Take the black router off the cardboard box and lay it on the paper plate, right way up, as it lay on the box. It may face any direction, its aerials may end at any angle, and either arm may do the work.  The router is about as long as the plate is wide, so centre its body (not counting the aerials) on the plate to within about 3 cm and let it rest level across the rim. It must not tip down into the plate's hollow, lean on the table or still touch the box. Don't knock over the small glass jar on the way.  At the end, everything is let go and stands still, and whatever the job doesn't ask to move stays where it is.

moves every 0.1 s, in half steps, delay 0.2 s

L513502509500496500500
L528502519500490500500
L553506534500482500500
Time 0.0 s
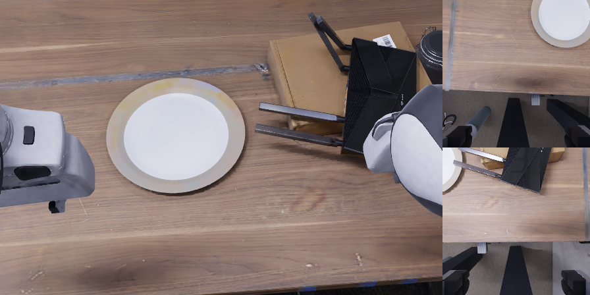C558 R562645333502600502600498509079e572560217 L437647320502600500599498514078e449559206

L574510548498474500500
L573512550498476500500
L577514554496474500500
L578516558496472500500
L582516561498468500500
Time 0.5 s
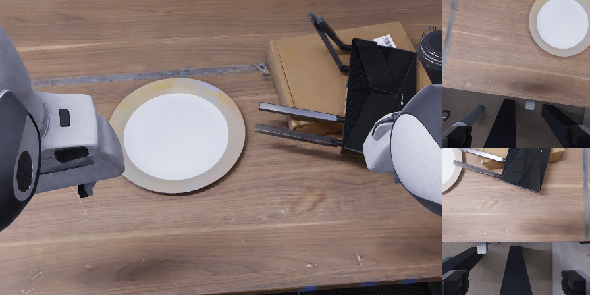C558 R562645333502600502600498509079e572560217 L447647325501600501596498526078e450558211

L586516563498468500500
L588516563496468498500
L588516563496468498500
L588516563496468498500
L590516563496468498500
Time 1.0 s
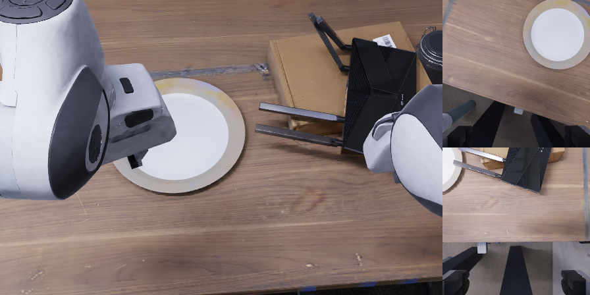C558 R562645333502600502600498509079e572560217 L462648335501600501590499544078e451554223

L590516563496468498500
L590516565498466498500
L590518565498466498500
L586518565498468498500
L584518565496468500500
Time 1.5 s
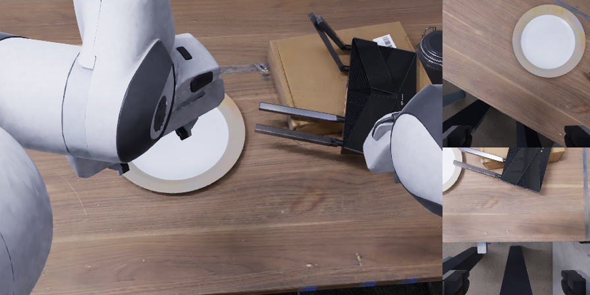C558 R562645333502600502600498509079e572560217 L478650345501600501579498561078e453553236

L582518567496468502500
L581518569498468502500
L583520569498468502500
L586522567498468502500
L588524567498468502500
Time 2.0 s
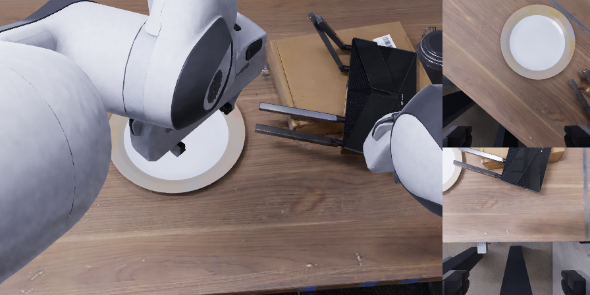C558 R562645333502600502600498509079e572560217 L495652356502600501564498577078e454555252

L588526567496468502500
L588526565496468502500
L586528565496470502500
L584530563496468502500
L584532563494468503500
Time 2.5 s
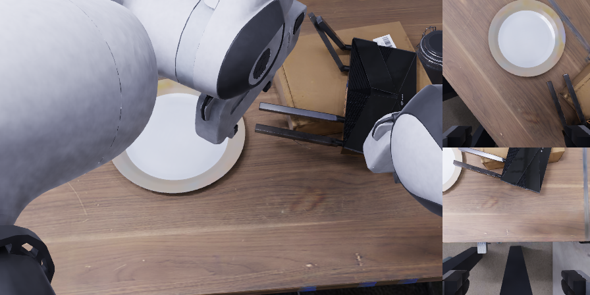C558 R562645333502600502600498509079e572560217 L509654366502600502550497587078e455558266

L582532563494468503500
L580536564494468503500
L578542564496468504500
L576546564495468506500
L574556562495474506500
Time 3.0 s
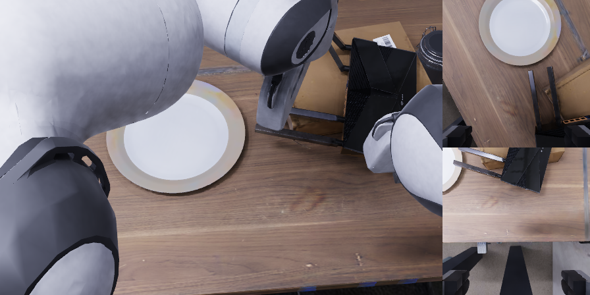C558 R562645333502600502600498509079e572560217 L525659376503600501531498595078e460567282

L570560559497478506500
L561560554497484506500
L546550543497488506500
L531548535497492506500
L519542528499494506500
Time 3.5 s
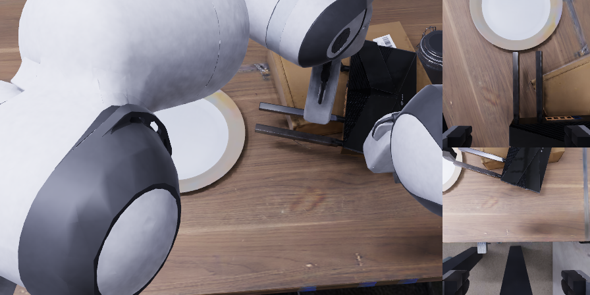C558 R562645333502600502600498509079e572560217 L536668383503600500521499598078e465576292

L514540522499496506500
L510536517499496506500
L511532515
L509526513
L507524511
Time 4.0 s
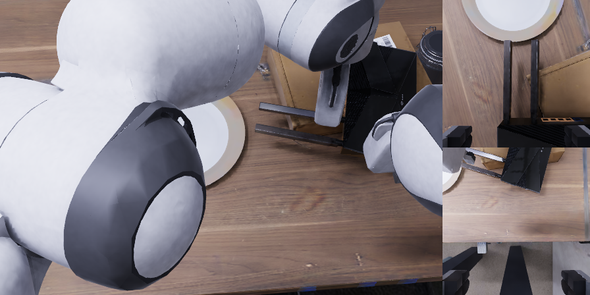C558 R562645333502600502600498509079e572560217 L539674386503600499519501598078e468582297

L503524508
L501526508
L501524508
L501520508
L503514508
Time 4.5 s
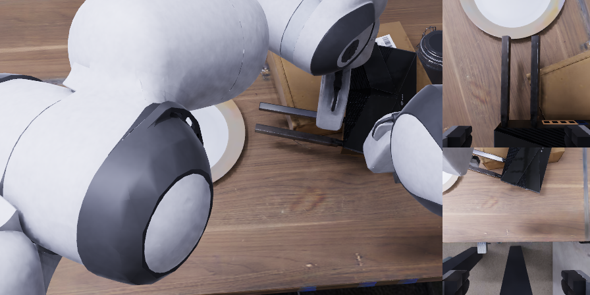C558 R562645333502600502600498509079e572560217 L540677386502600498518502598078e469584298

L503512508
L503510508
L503510508
L503510508
L503510508
L503508506
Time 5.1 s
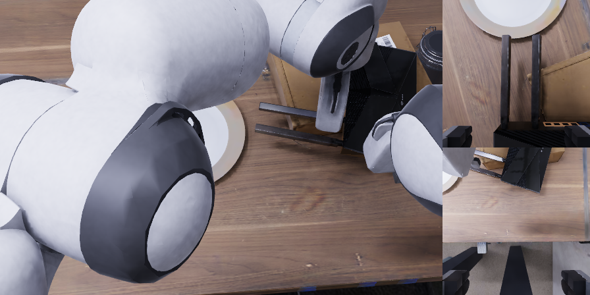C558 R562645333502600502600498509079e572560217 L540678387502600498518502598078e470585299

L501506506
L500502504
hold
hold
hold
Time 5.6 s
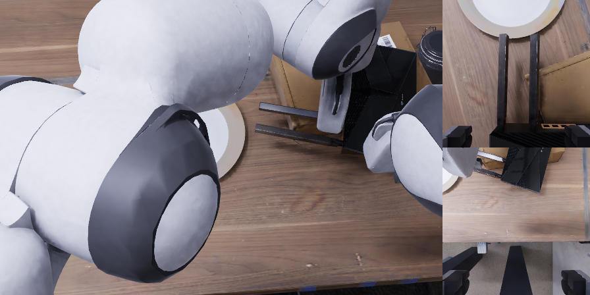C558 R562645333502600502600498509079e572560217 L540679388500600499518501598078e471586299

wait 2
L500512500
L502526500500502500500
L504546498
L506560499500504500500
L504562498
L504560498
L502550498
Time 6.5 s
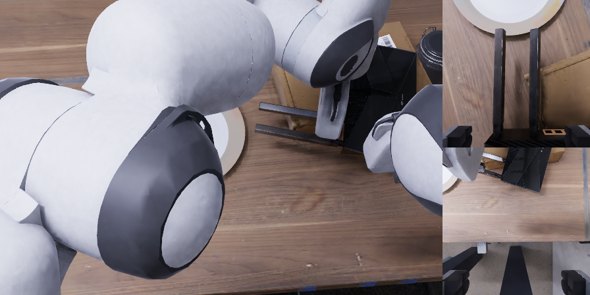C558 R562645333502600502600498509079e572560217 L541686388500600500519500598078e472589301

L500540500
L500536500
L500534500
L500534500
L502534500
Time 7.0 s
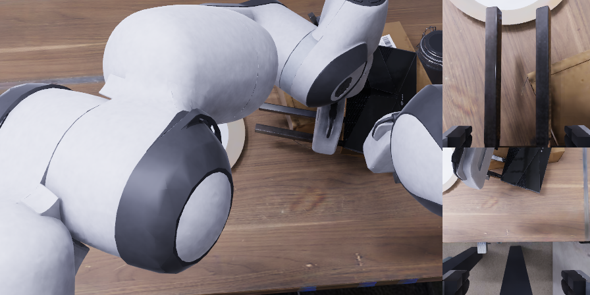C558 R562645333502600502600498509079e572560217 L541696387500600499520501598078e473593303

L502530502
L502524502
L502514502
L500506502
hold
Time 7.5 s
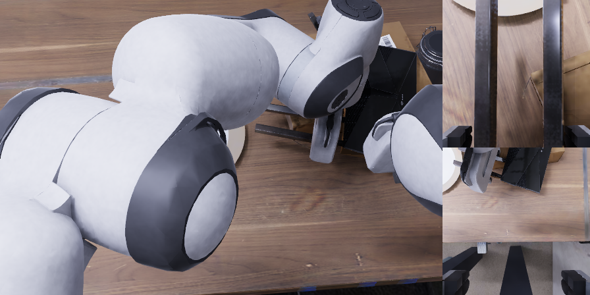C558 R562645333502600502600498509079e572560217 L541701387500600499520501598078e474595304

hold
L500498502500500500460
L500500502500500500460
L500500502500500500460
L500500502500500500460
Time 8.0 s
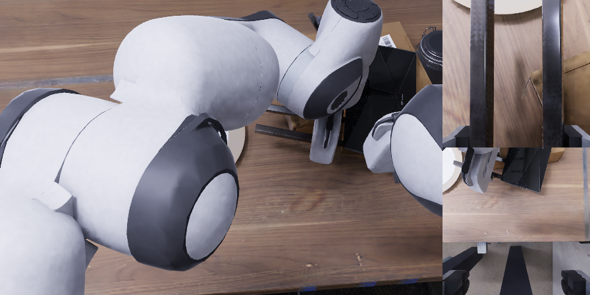C558 R562645333502600502600498509079e572560217 L541701387500600499520501598067e474596304

L500500502500500500460
L500488502
L500478502
L500456502
L500434500
L500412500
L498396496
L499402492
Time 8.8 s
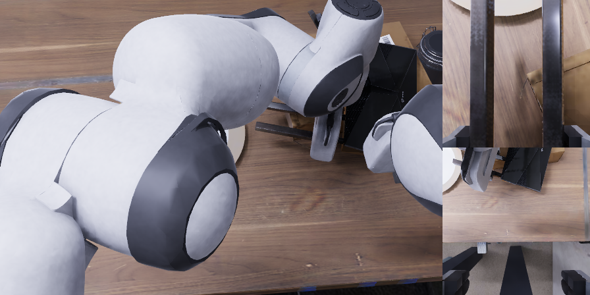C558 R562645333502600502600498509079e572560217 L541697389500600500519500598067e474594303

L499414486
L502438484
L502458482494502497490
L502470482494502497490
L502476482494502495490
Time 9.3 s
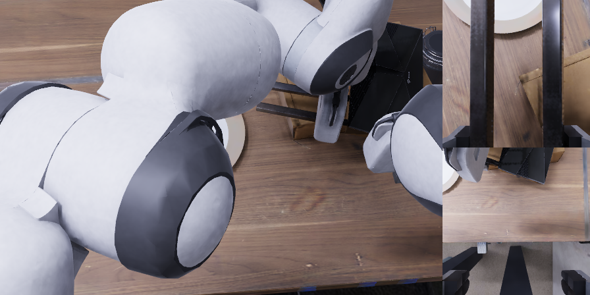C558 R562645333502600502600498509079e572560217 L541688390499600502519499598067e473590301

L502474484494502495490
L502474484494502495490
L502474484494502495490
L502474484494502495490
L502474484494502495490
L499476486
L495480489
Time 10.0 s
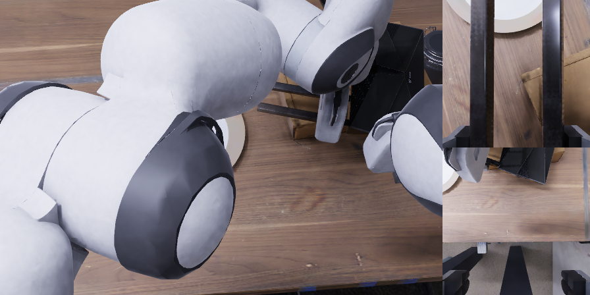C558 R562645333502600502600498509079e572560217 L542687389500600500519500598067e473590301

L493486493
L492496495
L494502497
L496504498
L496504498
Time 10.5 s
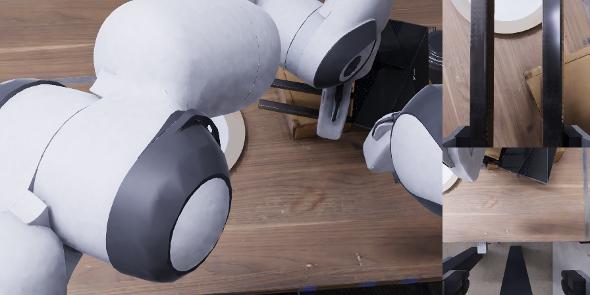C558 R562645333502600502600498509079e572560217 L541684388500600500520500598067e472588300

L498504498
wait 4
L484502498
L470502497
L442502496
L422502494
L436500495
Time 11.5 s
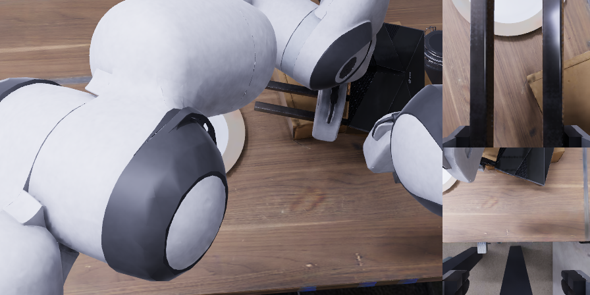C558 R562645333502600502600498509079e572560217 L536685387500600498520502598067e470586300

L428500493
L425500488
L417502487504500500490
L437500490
L433500491
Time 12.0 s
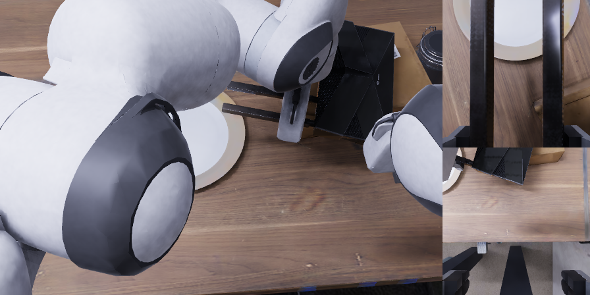C558 R562645333502600502600498509079e572560217 L523686386500600497520503598067e465582298

L427500491506500499490
L414500491506500499490
L428500493
L424498494
L422498494
